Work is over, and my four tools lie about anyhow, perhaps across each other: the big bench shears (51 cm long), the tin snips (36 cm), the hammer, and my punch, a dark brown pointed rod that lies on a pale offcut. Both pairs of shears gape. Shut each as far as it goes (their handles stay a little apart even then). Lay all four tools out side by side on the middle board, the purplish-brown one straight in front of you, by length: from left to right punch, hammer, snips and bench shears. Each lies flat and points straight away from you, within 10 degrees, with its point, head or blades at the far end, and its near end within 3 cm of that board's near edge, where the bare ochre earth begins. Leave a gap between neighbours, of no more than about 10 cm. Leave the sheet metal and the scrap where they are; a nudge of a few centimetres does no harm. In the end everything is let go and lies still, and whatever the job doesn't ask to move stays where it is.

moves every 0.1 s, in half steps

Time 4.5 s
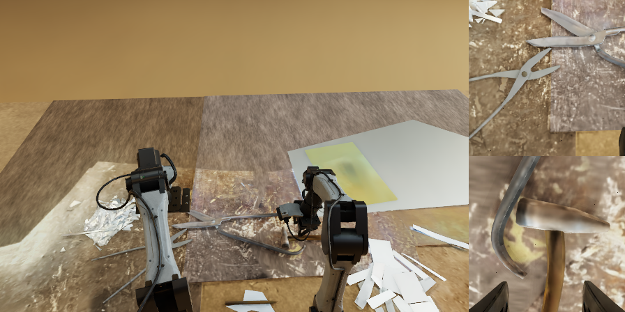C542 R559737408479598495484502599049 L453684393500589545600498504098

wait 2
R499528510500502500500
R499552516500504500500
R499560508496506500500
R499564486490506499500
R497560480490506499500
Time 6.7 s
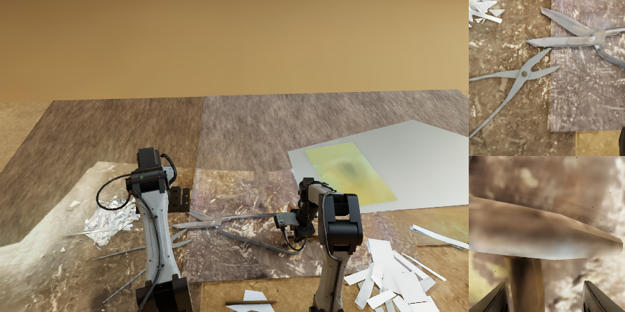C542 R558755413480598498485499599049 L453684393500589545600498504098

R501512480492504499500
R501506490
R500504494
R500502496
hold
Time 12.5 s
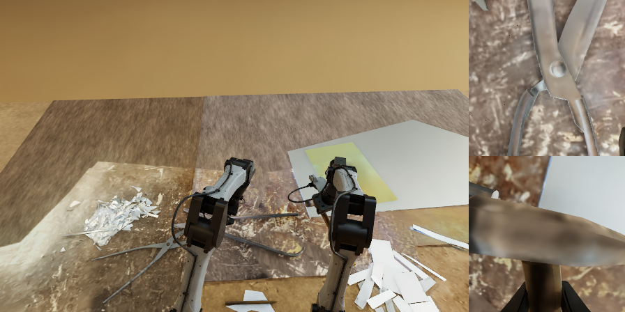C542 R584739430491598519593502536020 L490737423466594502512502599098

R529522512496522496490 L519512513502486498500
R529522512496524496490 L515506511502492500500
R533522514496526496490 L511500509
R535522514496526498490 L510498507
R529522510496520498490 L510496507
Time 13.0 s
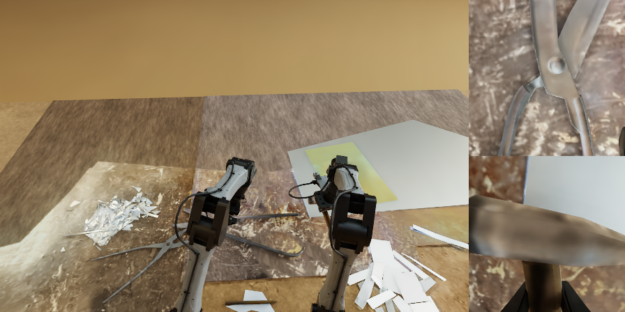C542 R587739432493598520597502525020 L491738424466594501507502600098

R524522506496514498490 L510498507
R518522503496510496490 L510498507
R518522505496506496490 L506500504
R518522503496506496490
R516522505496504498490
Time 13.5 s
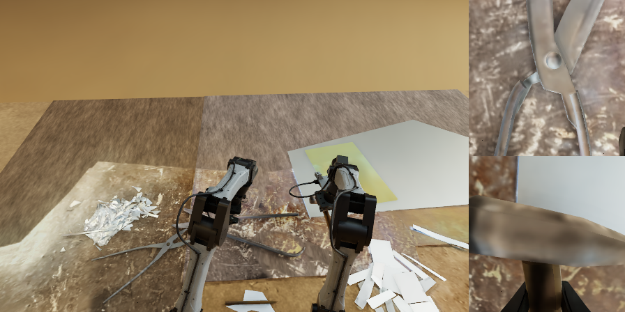C542 R588740432494598519598502521020 L492738425466594501507501600098

R514518501
R510510501
R506502502
hold
hold
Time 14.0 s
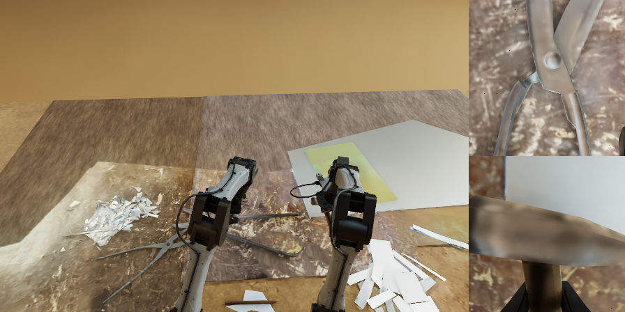C542 R589741433495598518598502520020 L492738425466594501507501600098

hold
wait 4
L500530500500504500500
L500554500500508500500
L497560490496508502500
L493554481494508504500
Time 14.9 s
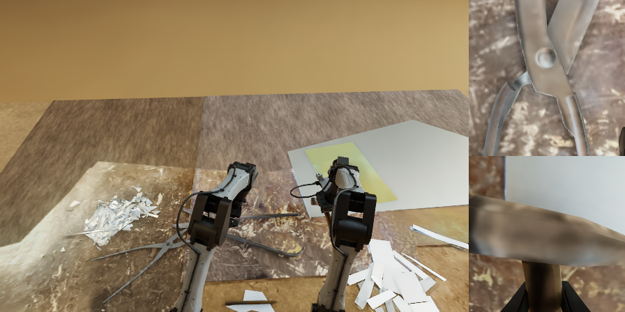C542 R589741433495598518598502520020 L492744426467594503508499600098

L495548486496506502500
L495544486496506502500
L493538485494504504500
L495532486494504504500
L495528488494504504500
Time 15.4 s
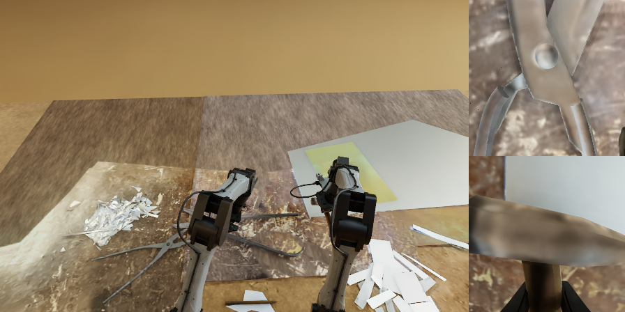C542 R589741433495598518598502520020 L493750426467594504509499600098

L495530486494504504500
L493532487496504502500
L493534485496504502500
L493532483494504504500
L493526485494502504500
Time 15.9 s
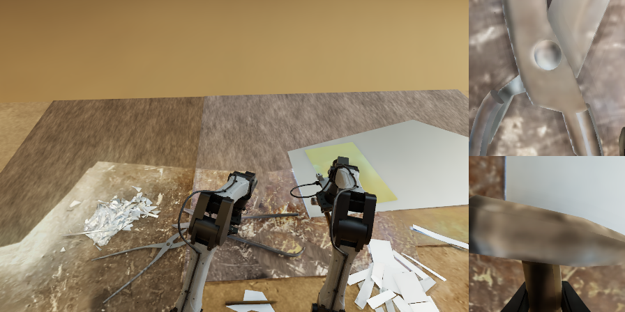C542 R589741433495598518598502520020 L493754426468594504510499600098

L493520487494502504500
L493518487494502504500
L495514488496502502500
L495512490
L495512488
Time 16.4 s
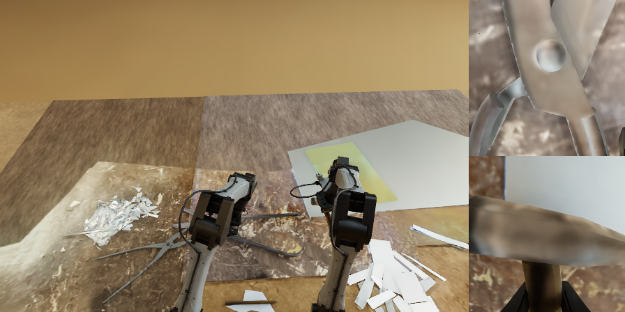C542 R589741433495598518598502520020 L492756425467594503510500600098

L495508490
L496504494
hold
hold
hold
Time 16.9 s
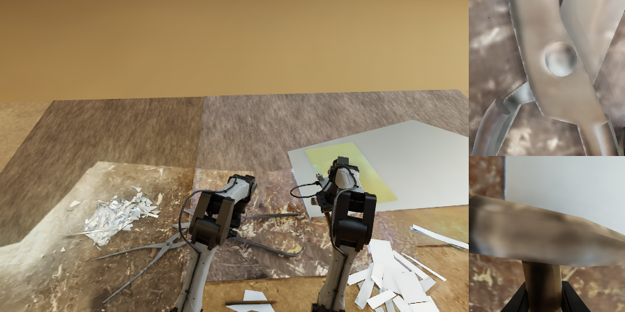C542 R589741433495598518598502520020 L492757424466594502510501599098

hold
hold
hold
hold
hold
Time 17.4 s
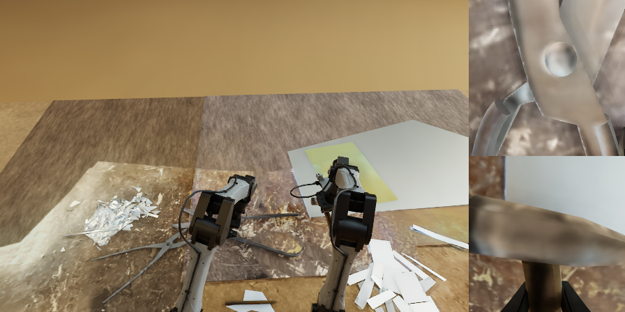C542 R589741433495598518598502520020 L492757424466594503511501599098

L500496498498506500486
L498496496498510500486
L498496494498516500482
L499496490498520500487
L499496492498522500483
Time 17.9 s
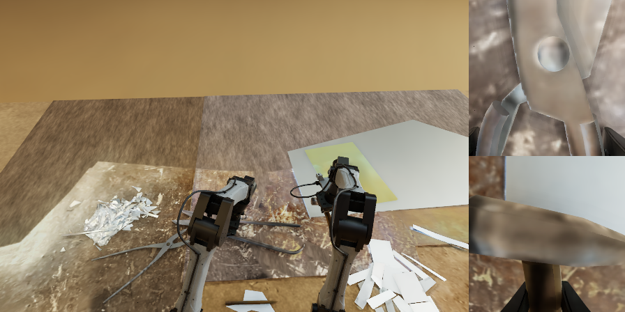C542 R589741433495598518598502520020 L491757423467594505517501598074

L499496492498520500489
L499496492498520502484
L498496494498518502489
L498496496498514502485
L500496500500508500490
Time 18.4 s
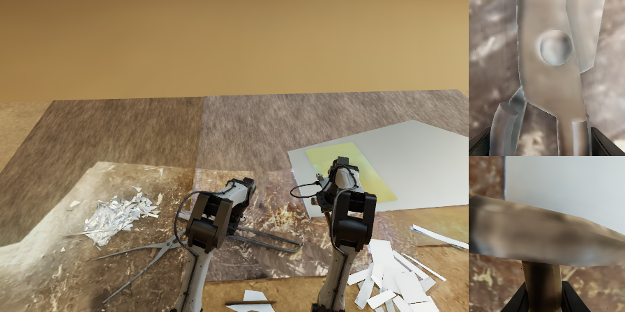C542 R589741433495598518598502520020 L491757422468594508527501596058

L500496500500506500490
L500496500500504502490
L500496498
L500496500500502500518
L500496500500502500518
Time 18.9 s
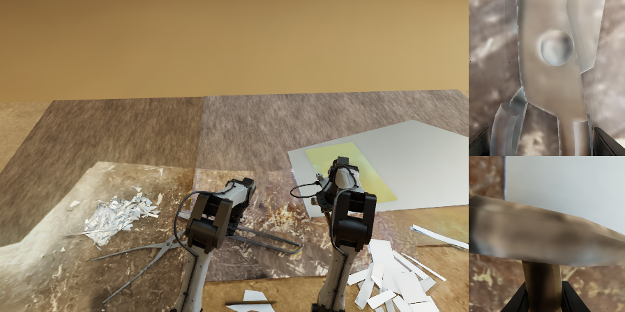C542 R589741433495598518598502520020 L491757422468594508528501596063

L500496502500500500512
L502496502
L502496504
L502496504
L518496499
L534496494
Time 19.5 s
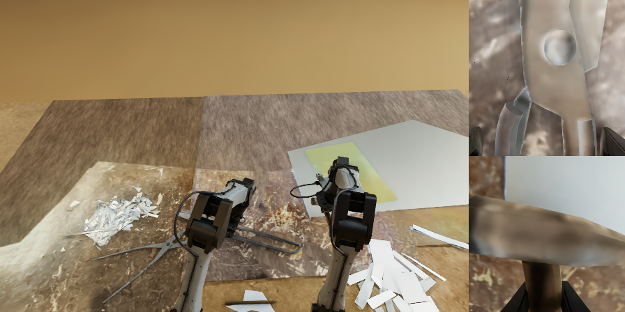C542 R589741433495598518598502520020 L491757421467594507529503596074

L551496491
L560496496504498498500
L558498498506496496500
L556504498504494498500
L536510498502494498500
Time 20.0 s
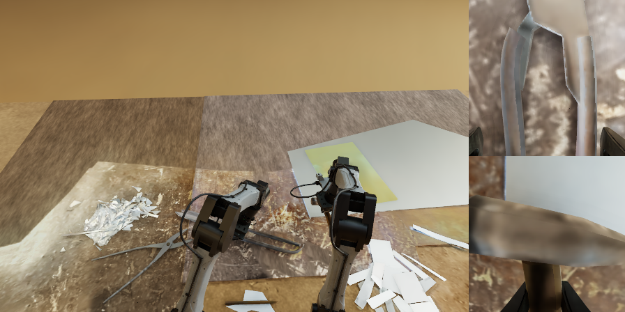C542 R589741433495598518598502520020 L502754418467594509531501595074

L522514506502494498500
L510514507500494498460
L507514509500494498460
L504516502496496500460
L504518502496496500460
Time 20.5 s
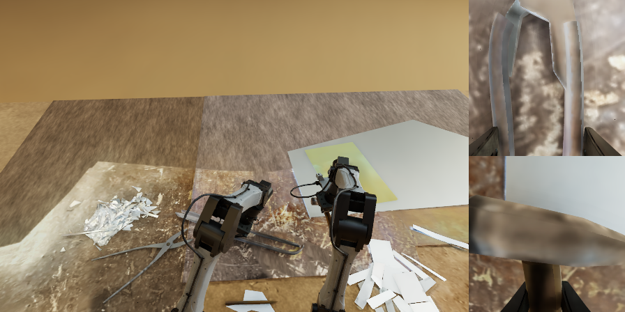C542 R589741433495598518598502520020 L503754419467594510530500595053

L504516502498496500460
L502516500498496500460
L502498500500496502490
L502480500500496504490
L500462500502496506490
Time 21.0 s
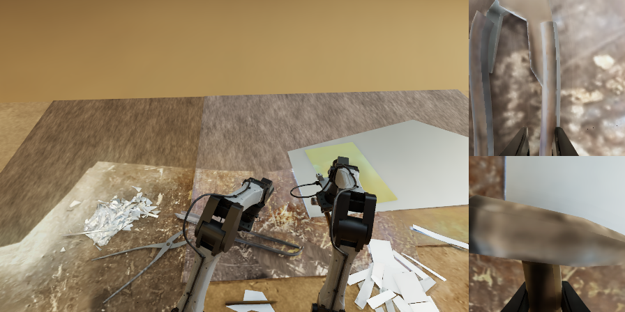C542 R589741433495598518598502520020 L504752420467594510528500596015

L495454488497500510482
L502434500504502504487
L503416508506504498500
L503408510506504494500
L503402512507504490500
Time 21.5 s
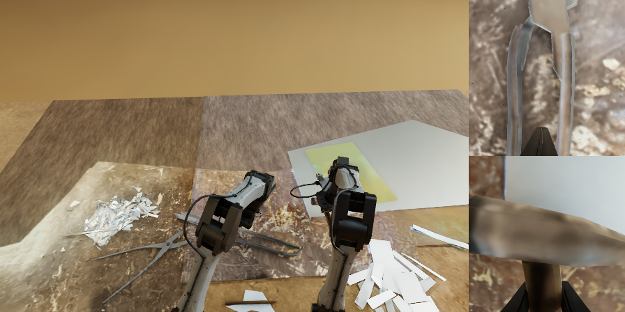C542 R589741433495598518598502520020 L504743418464593505526505596000

L503420512509504491500
L503442508509506493500
L498458504506506494500
L498458504506506496500
L498458504506506496500
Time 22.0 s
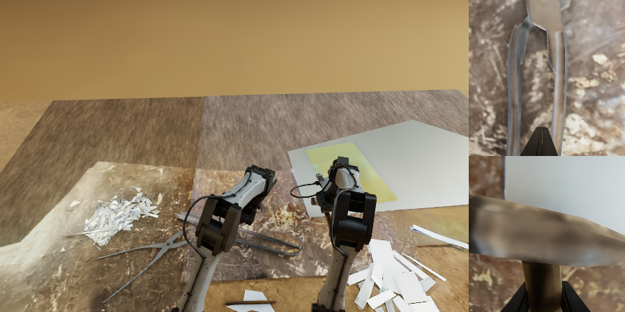C542 R589741433495598518598502520020 L505740418466594505526504596000

L498458504508506497500
L498462504508506497500
L496470504506504496500
L496484502
L496498502
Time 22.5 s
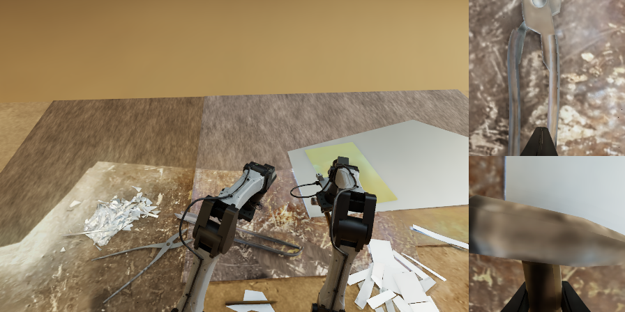C542 R589741433495598518598502520020 L505734419468594509529500596000

L496504500
L498504500
L498504500
L498504500
L498504500
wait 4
L494516498500500502540
L488530497500500502540
L481540491498500502540
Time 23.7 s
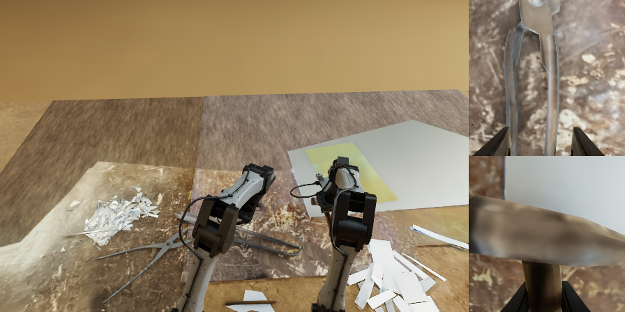C542 R589741433495598518598502520020 L504738419468594509529501596043

L477538488498500502540
L477532488498500502533
L481528489500502502514
L485538489
L489542491
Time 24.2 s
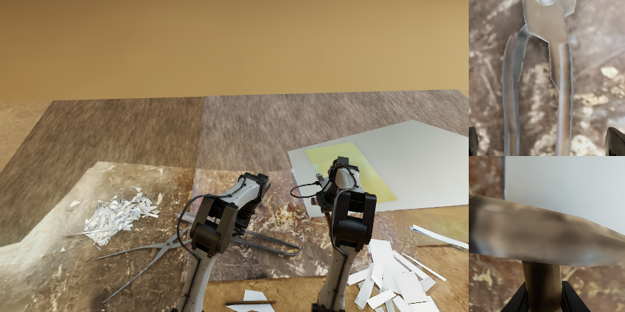C542 R589741433495598518598502520020 L501747418468594509528501596081

L489536491
L491532491
L493532491
L493530491
L492528493
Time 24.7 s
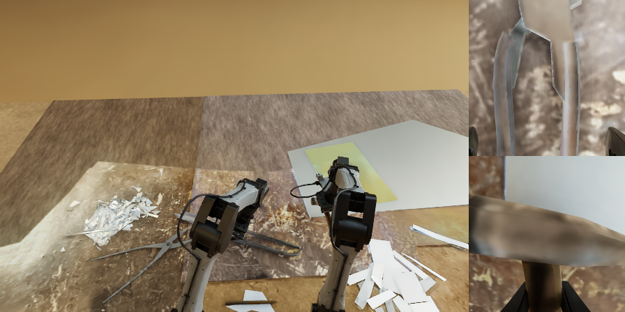C542 R589741433495598518598502520020 L500752418469594510528500596081

L493526491
L493528491
L493532489496502504500
L493536489496502504500
L491534487494502506500
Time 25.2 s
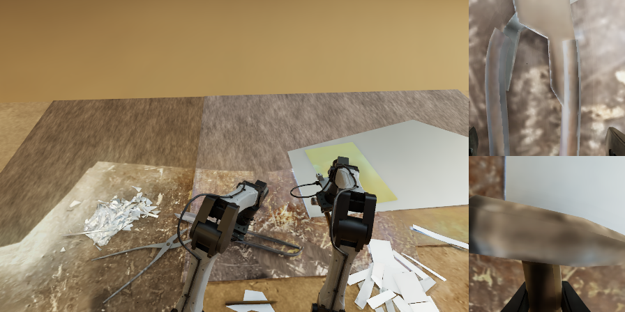C542 R589741433495598518598502520020 L501754418470595511528498596081

L491528489494502506500
L493524489494500506500
L491524489494500506500
L493524489494500506500
L493524489494500506500
L493524489494500504500
L495518492
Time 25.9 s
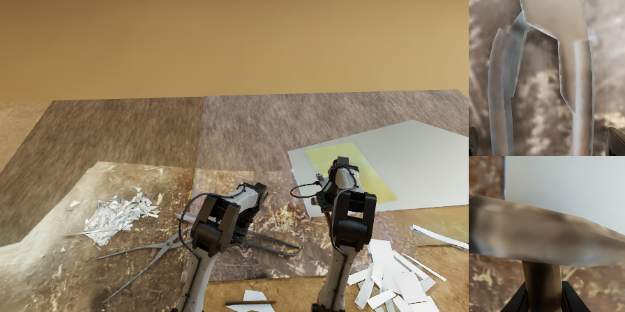C542 R589741433495598518598502520020 L500757417468594509529500596081

L498508498
L498504498
L498504498
L498504498
L498504498
L498504498
L498504498
L498504498
L498504498
L498504498
L500504498
L500502498
hold
L500500498498500500460
L498502498498500500460
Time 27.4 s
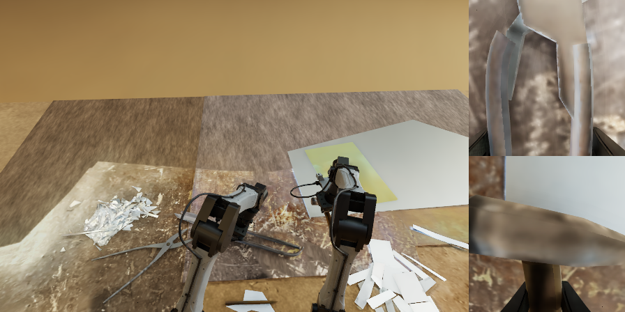C542 R589741433495598518598502520020 L500757417468594510529500596060

L502500496498500500460
L502500496498502500460
L502500498498502500460
L500500496498502500460
L500484496500500504490
L500466496499500508490
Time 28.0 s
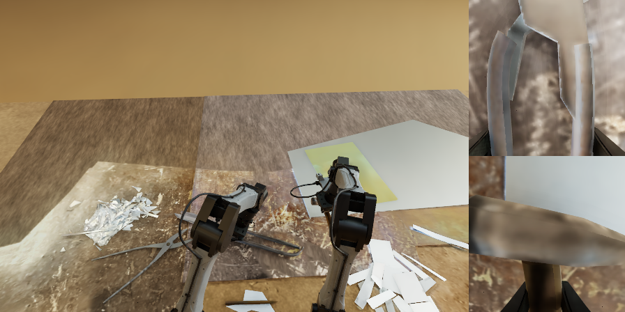C542 R589741433495598518598502520020 L499757417467594509528501596059

L502448500503500510490
L504432504505502512490
L507410517512502505490
L512388531518502499490
L517368541523502492490
